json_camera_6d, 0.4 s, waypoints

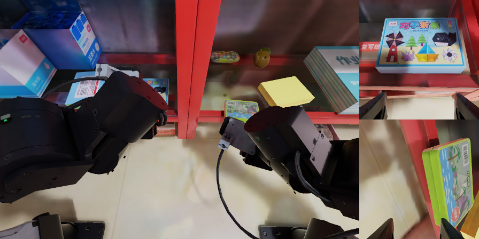R 183 35 397, 2 -23 97, 29 -93 -22, 43. L -101 -23 364, 1 -34 94, 100 2 0, 63. Camera 375, 0 -52 -85
{"right": {"position": [0.183, 0.035, 0.397], "rotation": [-0.957, -0.286, -0.051, 0.290, -0.931, -0.223], "gripper": 0.043}, "left": {"position": [-0.101, -0.023, 0.364], "rotation": [0.014, -0.939, -0.343, 1.000, 0.015, 0.000], "gripper": 0.063}}

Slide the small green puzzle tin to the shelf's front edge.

{"right": {"position": [0.183, 0.039, 0.404], "rotation": [-0.318, -0.928, -0.197, 0.948, -0.309, -0.072], "gripper": 0.042}, "left": {"position": [-0.101, -0.023, 0.364], "rotation": [0.014, -0.939, -0.343, 1.000, 0.014, 0.000], "gripper": 0.063}}
